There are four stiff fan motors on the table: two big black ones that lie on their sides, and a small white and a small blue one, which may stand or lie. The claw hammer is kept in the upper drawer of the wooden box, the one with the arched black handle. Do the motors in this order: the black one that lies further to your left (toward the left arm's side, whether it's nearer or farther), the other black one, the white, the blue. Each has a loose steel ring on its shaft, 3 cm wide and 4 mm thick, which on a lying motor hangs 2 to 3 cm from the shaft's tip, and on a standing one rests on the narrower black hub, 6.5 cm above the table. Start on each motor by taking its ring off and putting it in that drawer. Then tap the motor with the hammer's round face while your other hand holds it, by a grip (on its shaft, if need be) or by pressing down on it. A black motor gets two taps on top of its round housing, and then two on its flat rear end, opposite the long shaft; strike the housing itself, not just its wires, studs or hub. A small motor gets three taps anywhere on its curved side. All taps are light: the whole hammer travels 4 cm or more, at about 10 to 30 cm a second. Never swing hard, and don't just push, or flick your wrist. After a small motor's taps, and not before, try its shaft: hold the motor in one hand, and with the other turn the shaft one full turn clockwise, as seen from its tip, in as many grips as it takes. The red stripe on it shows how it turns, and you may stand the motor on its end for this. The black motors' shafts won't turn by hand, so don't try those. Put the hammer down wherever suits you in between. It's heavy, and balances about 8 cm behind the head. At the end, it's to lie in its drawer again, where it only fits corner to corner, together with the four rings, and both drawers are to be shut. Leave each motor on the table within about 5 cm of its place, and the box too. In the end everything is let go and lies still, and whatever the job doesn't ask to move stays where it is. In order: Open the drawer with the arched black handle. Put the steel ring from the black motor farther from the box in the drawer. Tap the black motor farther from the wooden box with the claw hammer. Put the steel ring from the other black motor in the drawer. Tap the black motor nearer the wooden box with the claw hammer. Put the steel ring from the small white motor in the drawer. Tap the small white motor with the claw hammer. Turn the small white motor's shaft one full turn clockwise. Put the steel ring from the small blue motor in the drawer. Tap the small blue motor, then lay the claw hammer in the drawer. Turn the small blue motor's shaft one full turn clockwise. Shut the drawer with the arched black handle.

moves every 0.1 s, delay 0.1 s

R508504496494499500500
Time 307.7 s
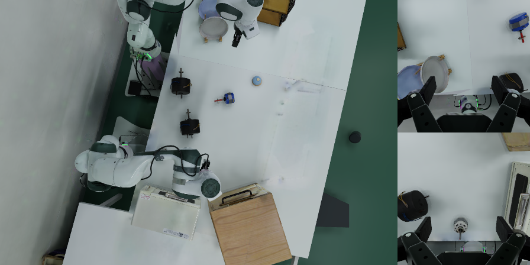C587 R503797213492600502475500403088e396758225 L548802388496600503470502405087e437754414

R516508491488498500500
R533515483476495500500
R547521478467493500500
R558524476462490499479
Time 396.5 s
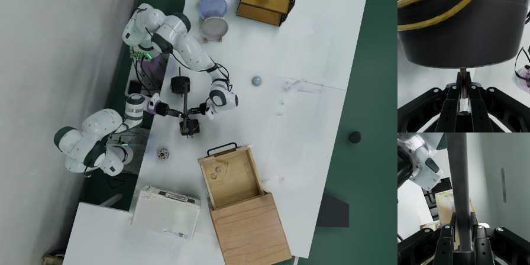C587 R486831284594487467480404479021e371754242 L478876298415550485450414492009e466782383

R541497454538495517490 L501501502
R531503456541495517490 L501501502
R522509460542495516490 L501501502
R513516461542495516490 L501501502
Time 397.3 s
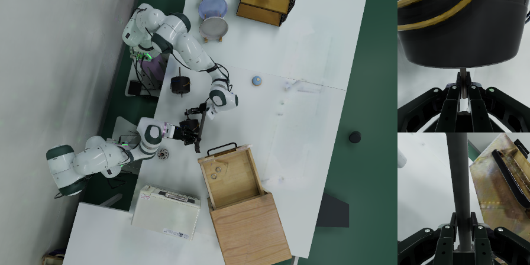C587 R502841253589542484511445417021e360754219 L478876298415550485450414492009e466782383

R478540463543498517490 L501501502
R474540468539499516490 L501501502
R474539471536500515490 L501501502
R479528488529499512490 L501501502
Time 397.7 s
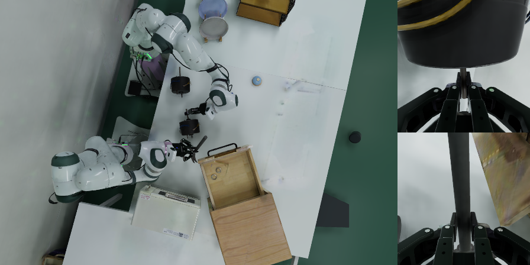C587 R496854236581558501517479404021e361755211 L478876298415550485450414492009e466782383

R483518502524498509490 L501501502
R489506514517498505490 L501501502
R493499519513497503490e501508478 L501501502
R495495521510497502490e500506485 L501501502
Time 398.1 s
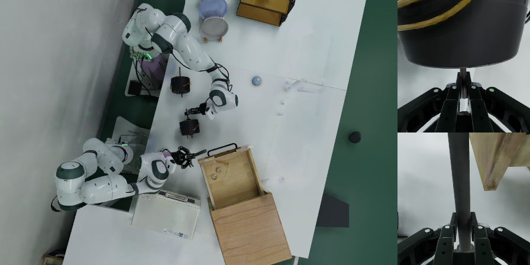C587 R493860232578562508517492402021e363758202 L478876298415550485450414492009e466782383

R495495520509497502490 L501501502
R495495519508497502490 L501501502
R495495518508497502490 L501501502
R497495515507498502490 L501501502
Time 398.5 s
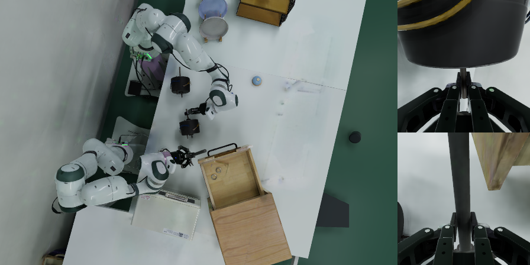C587 R492860234577562512519496402021e363759200 L478876298415550485450414492009e466782383

R498496509505500501490 L501501502
R500498505503501501490 L501501502
L501501502
L501501502
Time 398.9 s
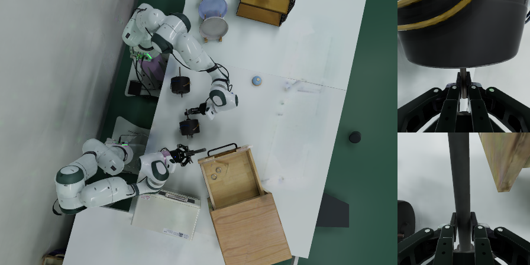C587 R492858237577562516519501402021e363759199 L478876298415550485450414492009e466782383

L501501502
L501501502
L501501502
R496501519501501497490 L501501502
R491500539504502494490 L501501502
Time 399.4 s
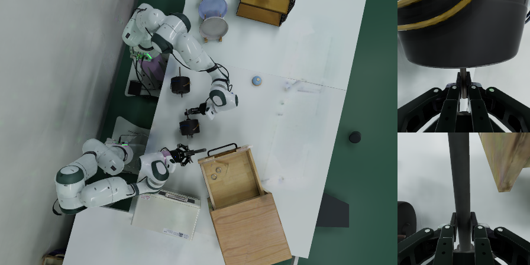C587 R492858237577562516519502402021e363759199 L478876298415550485450414492009e466782383

R488501551504502494490 L501501502
R486501555503501495490e494505489 L501501502
R486500550501501496490e497503495 L501501502
R487499545500501497490 L501501502
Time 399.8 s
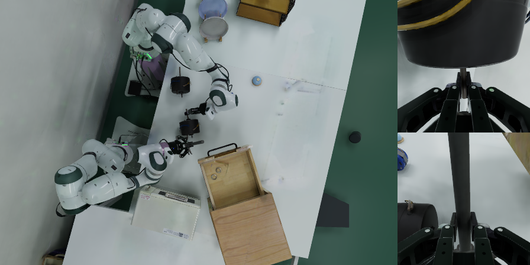C587 R489859253579559517518505402021e363759198 L478876298415550485450414492009e466782383

R494499504
R498499473 L501501497
R504499444 L500501493
R509497422 L500501493
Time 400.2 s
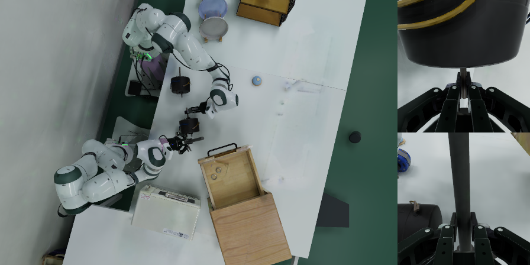C587 R490860250579559516516505401021e363760197 L478876300414550487451413491009e466782384

R503495464499498497490e486518468 L500501493
R494494514499498497490e491510482 L500501494
R487495551499496497490 L500501494
R486499562498497498490 L500501494
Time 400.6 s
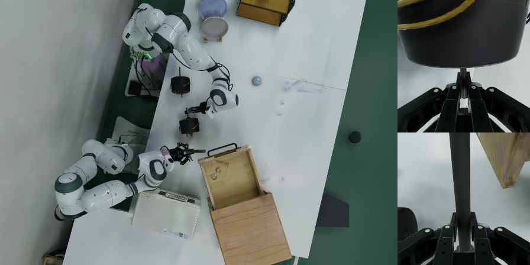C587 R491858244580558517515507401021e361763192 L478876300414550487451413491009e466782384

R486502557496498499490 L500501494
R488503548496499499490 L500501494
R496504504496500499490 L500501493
R498505475 L500501493
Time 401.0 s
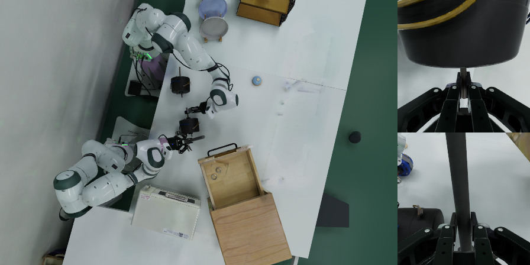C587 R490857255581557515515504401022e362762193 L478876300414550487451413491009e466782384

R501505449 L500501493
R507502426 L500501493
R507497439 L500501493
R503495463498498497490e486514478 L500501493
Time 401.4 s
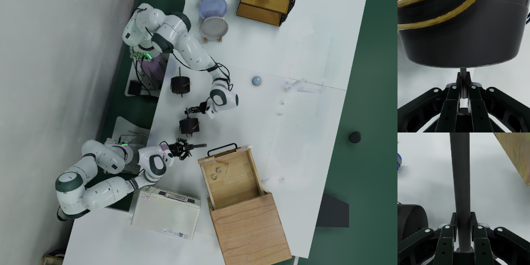C587 R492860239579559515514506401021e362763191 L478876300414550487451413491009e466782384

R499495488498497497490e489510485 L500501493
R497496501498496498490 L500501493
R496498504497496498490 L500501493
R496499503497496499490 L500501493
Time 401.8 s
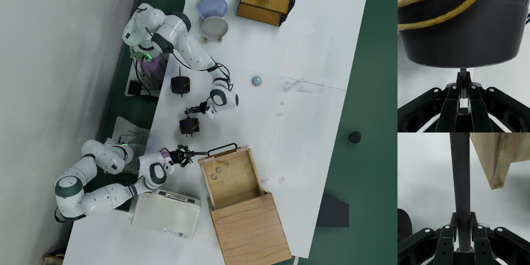C587 R492859236580558515515506401021e360765188 L478876300414550487451413491009e466782384

R497499502498497499490 L500501493
R497499502 L500501493
R498499501 L500501493
L500501493
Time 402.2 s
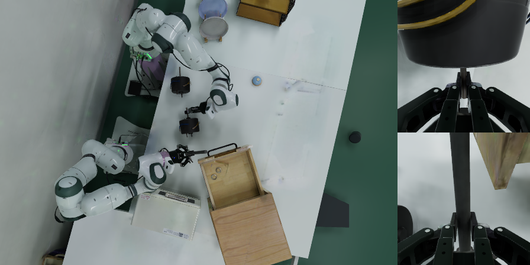C587 R491858236580558517517504402021e359765188 L478876300414550487451413491009e466782384

L500501493
L500501493
R500501498 L500501493
R500501498 L500501493
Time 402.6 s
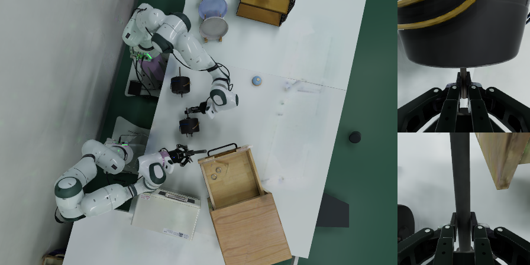C587 R491858237580557517518504402021e359766187 L478876300414550487451413491009e466782384

R500501498 L500501493
R499489501499505498490 L500501493499498500514
R498478505498509497490 L500501493
R497459513496519494490 L500501493499498500522
R497447519495526492490 L501503496500498500514
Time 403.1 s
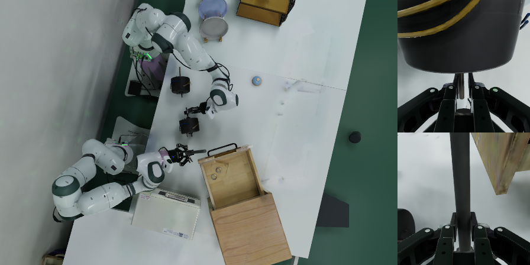C587 R491852238583554512512503401021e354764192 L478875299414549486451413492023e466782384

R499448525494533491490 L512500500501498499516
R500453529495537490490 L522497506502499499508
R505466534498539491490 L536489516502497499508
R512476537502539491490 L545485526503496499500
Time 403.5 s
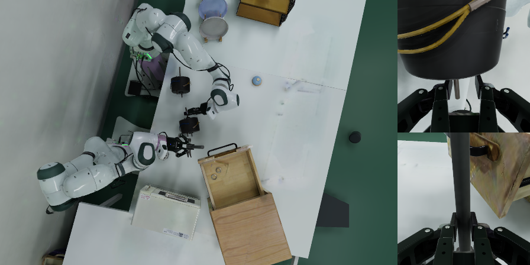C587 R492834248587544480478499402021e348759205 L481871298414549483451413493039e467781385

R522490543508540494490 L547487544505493499500
R533500551513539497490 L545488558506490498500
R541514559518537502490 L541489569507487498500
R545523562521535505490 L535489576507485498500
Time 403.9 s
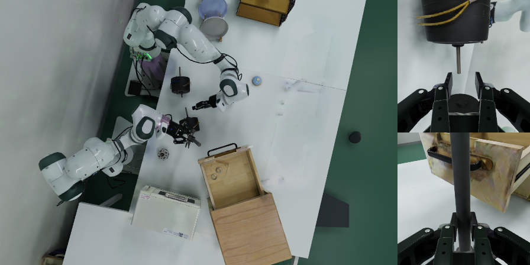C587 R495829259577546455444513418021e359755219 L496864309417549476452413488039e468779392

R544532561523532510490 L530488579507484498500
R541536558525529514490 L527488579506484498500
R534539554527525517490 L522489571505485499500
R530540550528521520490 L518491564504486499500
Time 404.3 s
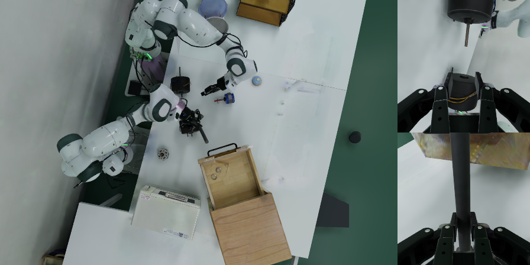C587 R504837277556568453422524443021e377754237 L508857331422552465453415477039e465772402

R524540547529515522490 L510497548503490500500
R521540544530511523490 L505502535503493500500
R517541541531509524490 L499507521502496500500
R514542539531507525490 L496510512
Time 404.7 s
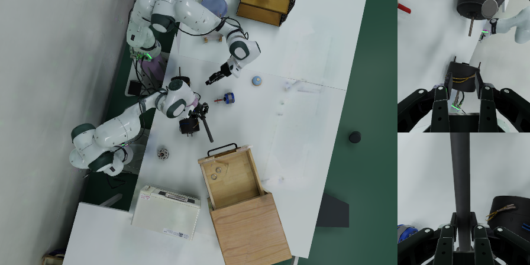C587 R507847291532591475410521461021e387757246 L513853342426553458455415471039e462768407

R511544536529505524490 L495512508
R509546535527504523490 L495512508
R506549533522503519490 L496512508
R502551532517502516490 L498511507
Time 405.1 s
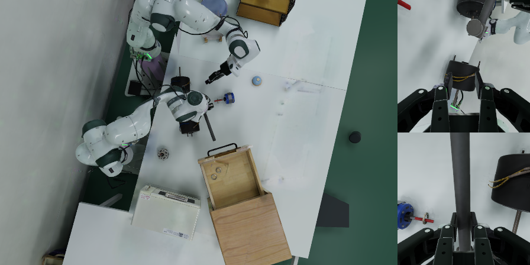C587 R508857300510599503405510469021e395761250 L512853342426552458457415471039e462767407

R499553530512501513490e535521513 L500509505
R497554529510501511490e532520512 L501506503
R497553524508502509490 L501504501
R497552520507502508490
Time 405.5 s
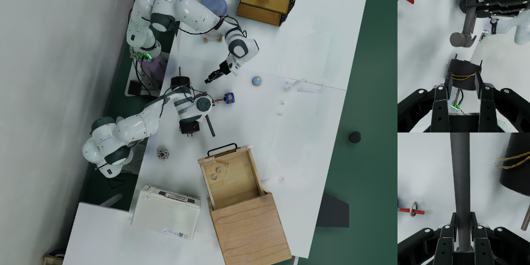C587 R507869308501599513405505469021e403765253 L512855344426552457457415470039e461767408

R499550513504502507490
R499549509503502506490
R499545505502502505490 L500501502
R500541504502503504490
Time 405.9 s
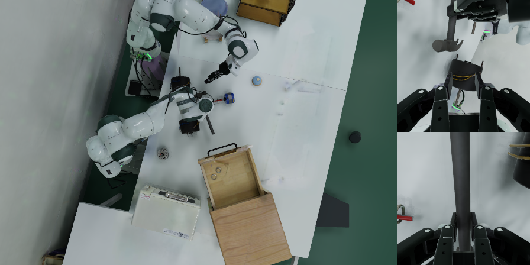C587 R507881311498599515405503468021e407768255 L511855344427554458456416470039e461767407

R499533503502503504490
R498526502502503504490
R497519501502503504490
R496515501502503504490
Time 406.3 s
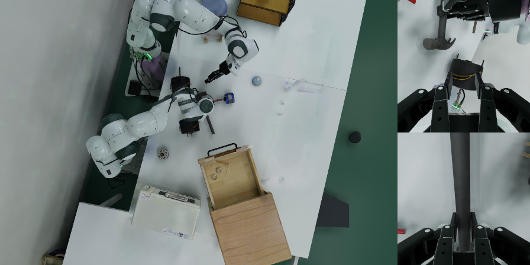C587 R507886311498599516405503469021e410770257 L512856344427554458456416470039e461767407

R496513501502503504490
R496513501502503504490
R496513501502503504528
R496513501501503504528
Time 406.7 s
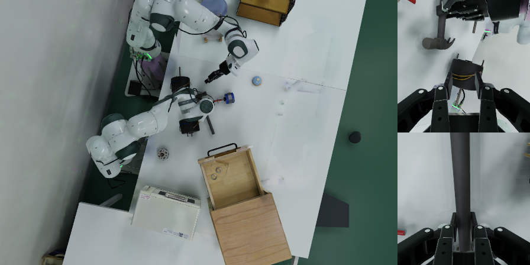C587 R507887311498599516405503469021e410770257 L512856344427554458456416470039e461767407

R496512500501502503528
R496512500500501503519
R496512499499500503506
R496511499
